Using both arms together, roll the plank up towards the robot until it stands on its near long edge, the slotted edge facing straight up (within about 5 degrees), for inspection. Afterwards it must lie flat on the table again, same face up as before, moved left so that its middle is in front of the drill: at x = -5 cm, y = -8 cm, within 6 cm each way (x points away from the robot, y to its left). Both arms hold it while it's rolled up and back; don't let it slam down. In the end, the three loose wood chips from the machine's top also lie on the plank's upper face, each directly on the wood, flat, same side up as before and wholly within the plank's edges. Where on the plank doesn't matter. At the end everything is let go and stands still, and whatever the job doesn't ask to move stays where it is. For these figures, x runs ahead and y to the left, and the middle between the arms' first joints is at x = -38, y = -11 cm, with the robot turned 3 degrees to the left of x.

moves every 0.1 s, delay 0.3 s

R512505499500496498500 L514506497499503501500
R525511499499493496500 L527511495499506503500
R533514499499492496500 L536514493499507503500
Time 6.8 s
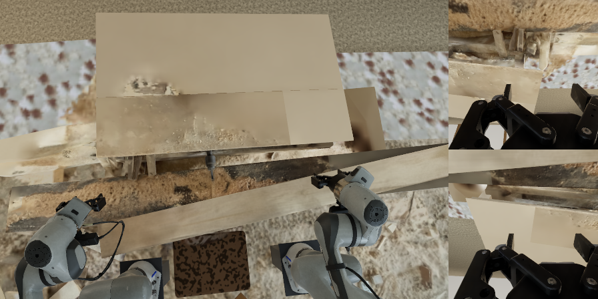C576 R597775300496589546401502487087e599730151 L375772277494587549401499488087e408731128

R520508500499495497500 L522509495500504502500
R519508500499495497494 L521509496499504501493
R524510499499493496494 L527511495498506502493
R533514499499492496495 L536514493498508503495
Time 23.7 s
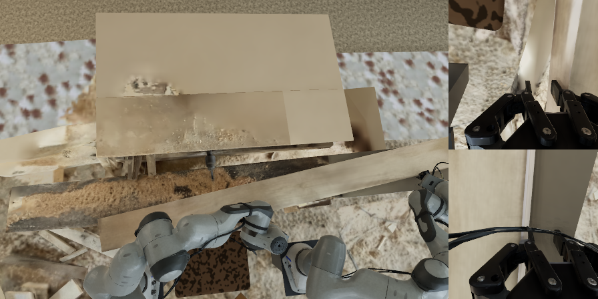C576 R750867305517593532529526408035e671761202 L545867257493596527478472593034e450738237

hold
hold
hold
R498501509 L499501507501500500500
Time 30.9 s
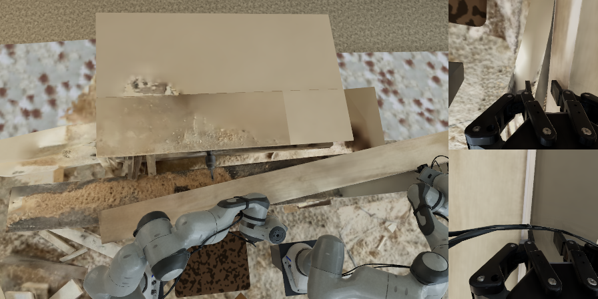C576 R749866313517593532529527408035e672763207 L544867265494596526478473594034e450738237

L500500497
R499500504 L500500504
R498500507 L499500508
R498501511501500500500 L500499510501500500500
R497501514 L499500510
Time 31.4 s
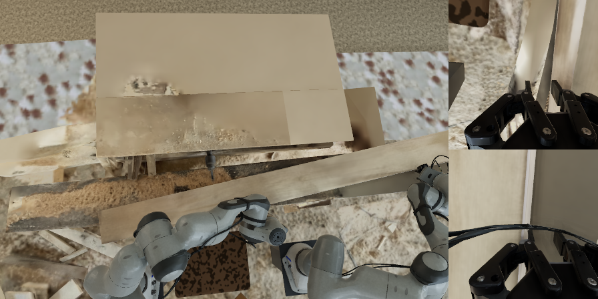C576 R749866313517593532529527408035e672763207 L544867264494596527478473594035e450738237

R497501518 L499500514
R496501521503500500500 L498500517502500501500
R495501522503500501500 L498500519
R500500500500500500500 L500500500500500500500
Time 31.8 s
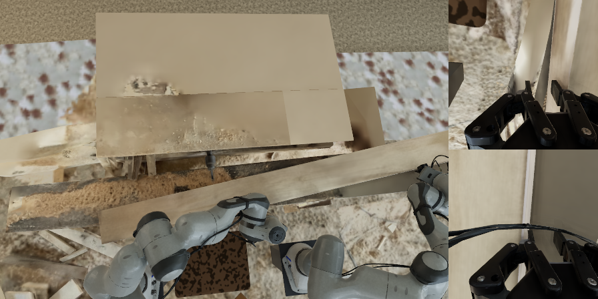C576 R749866313517594531529526408035e672763208 L544867265494596526478473594034e450738237

R500500500
R501499497 L500500495
L501500495
R501500497 L501500497
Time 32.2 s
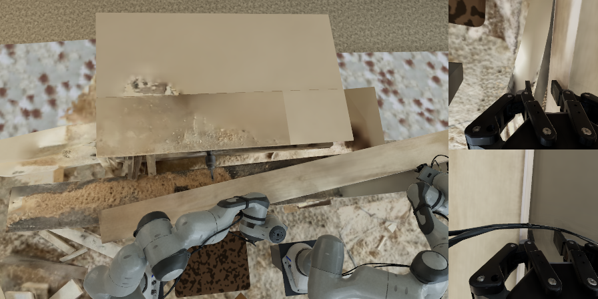C576 R749867313517594531529526408035e672763208 L544867265494596526478473594034e450738237

R500501498
hold
hold
hold
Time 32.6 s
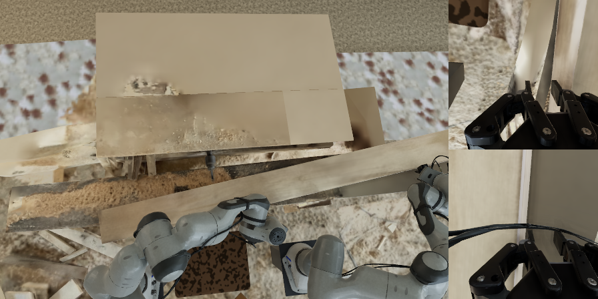C576 R749866313517594531529526408035e672762207 L544867264494596527478473594034e450737236

R499502507502500500500 L500501507501500501500
R498503513503500500500 L499501513502500501500
R498504513503500501500 L499502513
R499501512 L499501513
R498499515 L499499516
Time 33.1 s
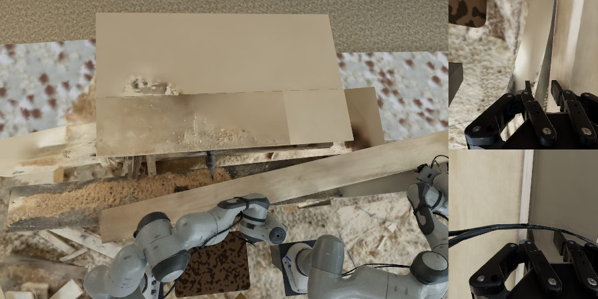C576 R749867314517593532529527408035e672763208 L544867266493596527478472593034e450738236

R498498515 L499499516
R498498517 L499500517
R497499517 L499500517
R500500500500500500500 L500500500500500500500
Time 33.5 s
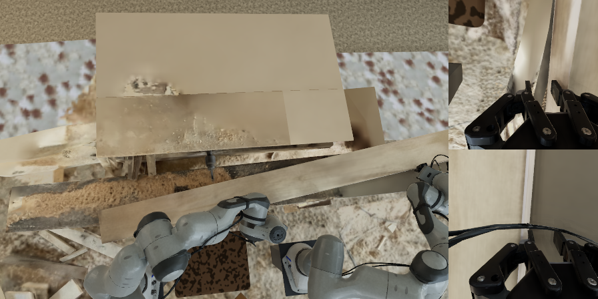C576 R749867315516593532529526408035e672764208 L544867266493596527478472594034e450738237

R500500500
R500500495
R500500496
R500500497
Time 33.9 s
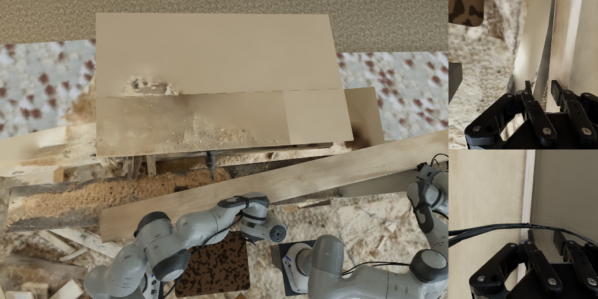C576 R749867315516593532529526408035e672764209 L544867266493596527478473594034e450738237

R498500504501500500500 L499500503
R497499508 L499500507
R498499509502500500500 L498500510501500500500
R498499509 L498500513
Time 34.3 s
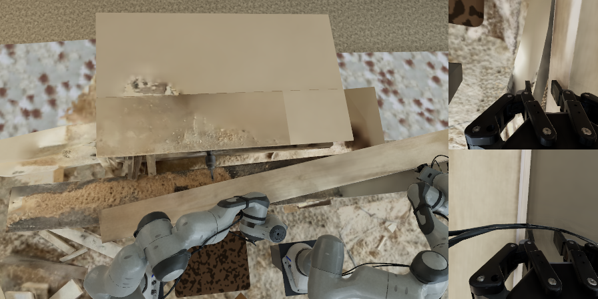C576 R749867314516593532529526408035e672763208 L544867266493596527478473594034e450738237

R497499512 L497500516
R497498515503500500500 L497500518503501500500
R497498515 L497500519
R496499517 L496500520
R500500500500500500500 L500500500500500500500
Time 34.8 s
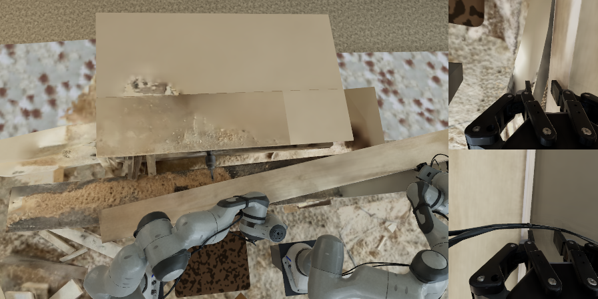C576 R749867315517593532529527408035e672763208 L544867266493596526478473594034e450738237

R500500500 L500500500
R500500495
R500500495
R500500496
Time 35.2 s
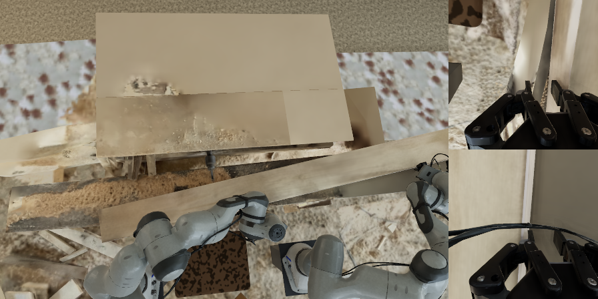C576 R749867315517593532528527408035e672763208 L544867266494596526478473594034e450738237

R499500503 L500500502
R498500508501499500500 L500500505501500500500
R499500508 L500499508
R500501507 L500499511502500500500
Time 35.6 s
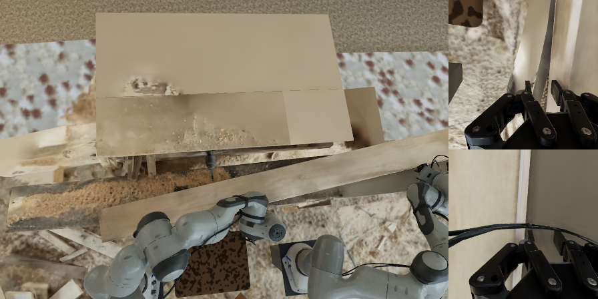C576 R749867314517593532529527408035e672763208 L544867267493596526478473594034e450738237

R499501509502500501500 L499499514
R498500512 L499499516503500500500
R498500513 L499499517
R497499514 L499499519
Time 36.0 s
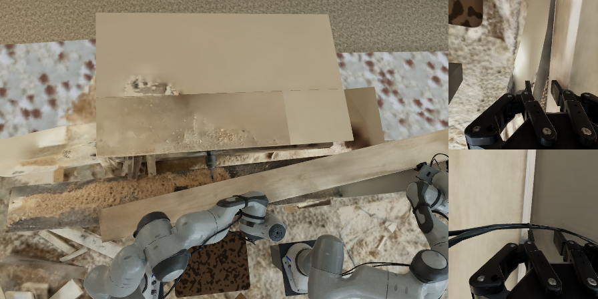C576 R749867316517593532529527408035e672763209 L544867267493596526478473594034e450738237

R497499516 L498499521
R496500518 L498499522
R496500518 L498499521
R495500518 L498499520
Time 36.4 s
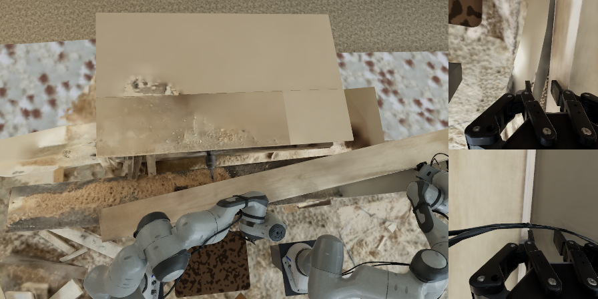C576 R749867316516593532529527408035e672764209 L544867268493596527478473594034e450738236

R500500500500500500500 L500500500500500500500
R500500500 L500500500
hold
L500499502
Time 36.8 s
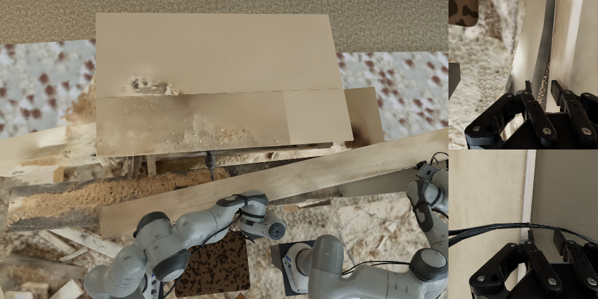C576 R749867317516593532529526408035e672764210 L543867269493596527478473594034e450738237

hold
R499500504501500500500 L501500503
R498500507 L500500506501500500500
R498500509502500500500 L500500508
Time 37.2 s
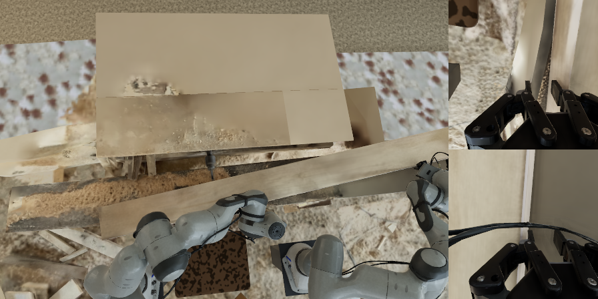C576 R749867317516593532529526408035e672764210 L543867269493596527478473594035e450738237

R497500512 L500500511
R497500512 L500500511
R497500515 L500500514502500500500
R496500518503500500500 L500499516
R496500519503500500500 L500499517
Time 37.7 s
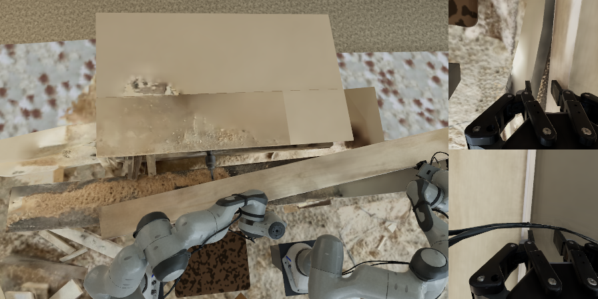C576 R749866317517593532529526408035e672764210 L543867269493596526478473594034e450738237

R495500518503500501500 L499499517
R495500517 L499499517
R500500500500500500500 L500500500500500500500
R500500500
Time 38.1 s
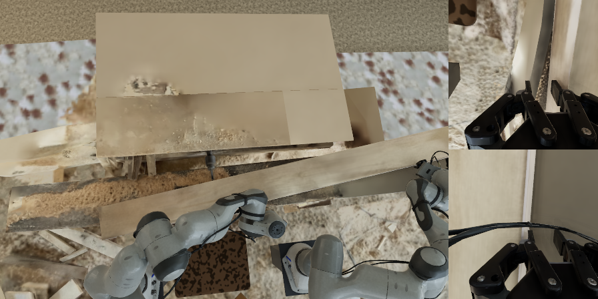C576 R749866318517593532529527408035e673764211 L544867270493596526478473594034e450738237

R500500495 L500500495
R500500496 L500500495
R500500496 L500500497
hold
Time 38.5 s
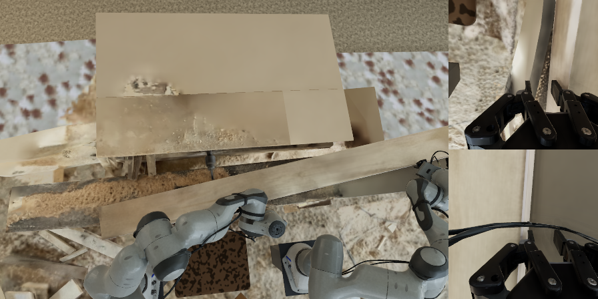C576 R749866319517593532529527408035e672764211 L544867270493596526478473594034e450738237

R499501503501500500500 L499500504
R499501505 L499500505
R499502507 L499500507501500500500
R499502508501500501500 L500500508
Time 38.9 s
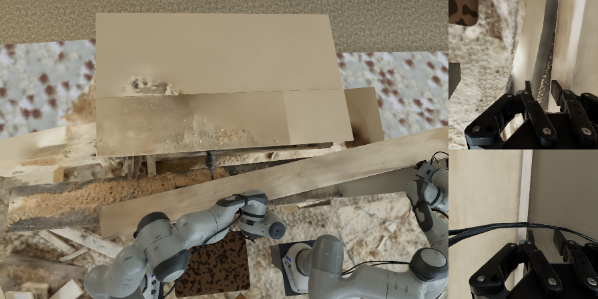C576 R749866318517593532529527408035e672763210 L544867269493596526478473594034e450738236

R500502508 L499500509502500500500
R498501511 L499499512
R497501510 L499499512
R497501510 L499499511
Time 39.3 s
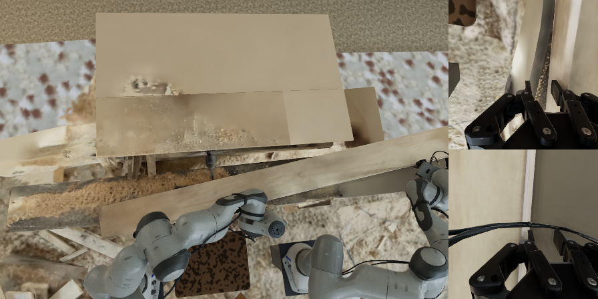C576 R749866319517593533528527408035e673764211 L543867270493596526478473594034e450738237

R497501510 L499499511
R497501510 L499499511
R497501510 L499499511
R497501510 L499499511
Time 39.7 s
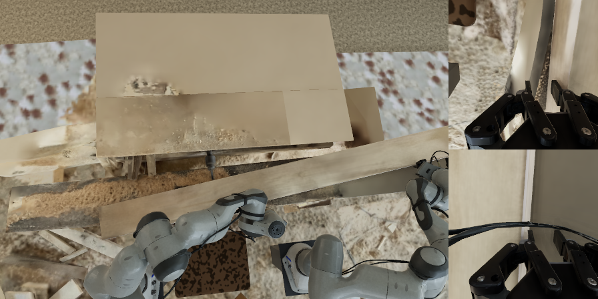C576 R749867319517593532528527408035e672762211 L543867270493596527478472594034e449737236

R497501510 L499499512
R497501510 L499499511
R497501510 L499499511
R497501510 L499499511
R497501510 L499499511
R497501510 L499499511
R497501510 L499499511
R498500501 L500499502
R500500492 L500499493
R496479493495499497500 L499479494496500497500
R492457496486499494500 L497460498490500494500
R480451510480501492500 L490454513486499492500
R475464515480502492500 L487467515485499492500
R474487515484501493500 L490485513485500492500
R476493514486501493500 L489488518486500493500
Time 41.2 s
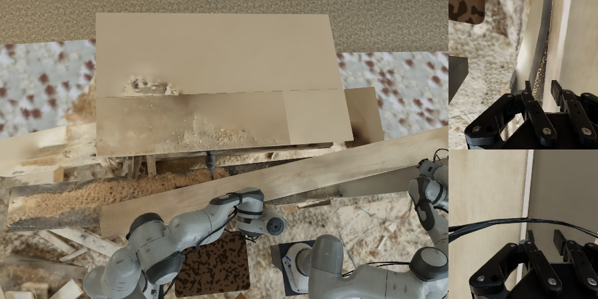C576 R745852318524596518531510405035e668753215 L542853271500599517475483595034e443732237

R480493512489501495500 L491492515490500495500
R479492514489501495518e491496524 L492493515490500495517
R478493514487501495518 L492493516489500494517
R478494515488501495515 L490494518489500494515
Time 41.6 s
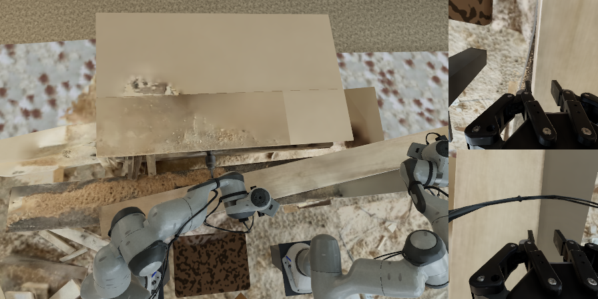C576 R734847325533594497530487405035e662743228 L537848279510599498474504596034e431729242

R476493518488501494523 L489496520489500494524
R479494515487500494517 L492495517488500494518
R480497514488500495515 L493494517490500495516
R478499518487501494523 L490498521489500494524
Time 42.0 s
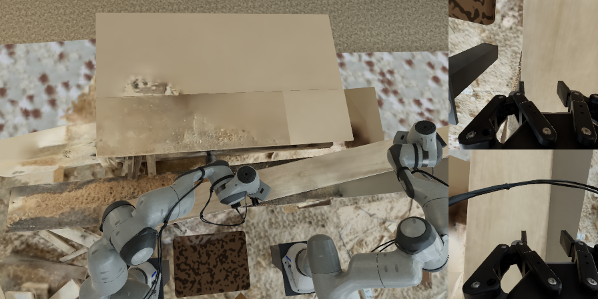C576 R725844331538591483528471408055e658742238 L534846285517597486474518595053e425732248

R480502518486501493517 L493500519487500493517
R484504515489501495514 L494500517490500495515
R486506516490501495505 L494504518491500495507
R492508511489501496500 L500504512491500495500
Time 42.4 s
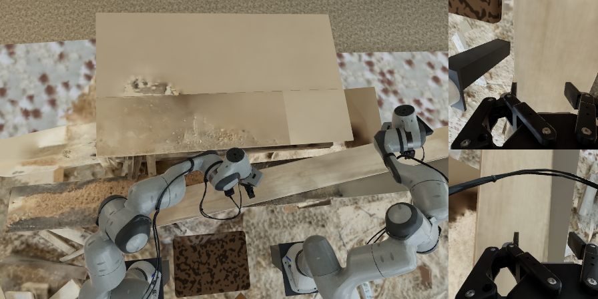C576 R715843337547581465525450417083e652746252 L530845294527591469476538589080e418738255

R487511515488500495500 L496506517490500495500
R490505512493501497500 L495505512494500497500
R497502507495501498500 L499502506496500498500
R500504503495501499500 L501501505496500498500
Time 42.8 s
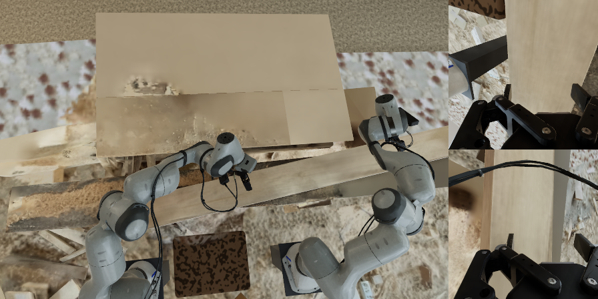C576 R708847343552571453520436426087e647754265 L527847301533584457479551583087e415747261

R493509508494500498500 L497504510495500498500
R492506509495500497500 L497505509495500498500
R498502504496500499500 L499503506496500498500
R499503503496500499500 L500502505497500498500
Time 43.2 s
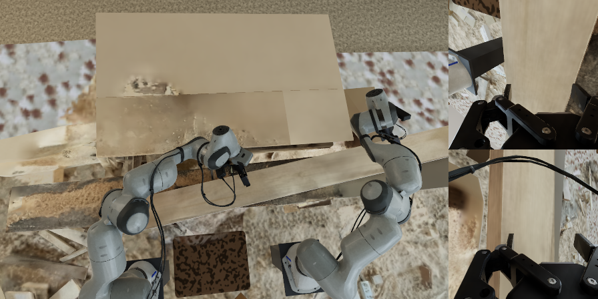C576 R706848345553567448518431430087e643760271 L526848303536581453480555581087e415752264

R497504505496500498500 L499503505497500498500
R495505506496500498500 L499503506497500499500
R497503504 L499502505
L500501502
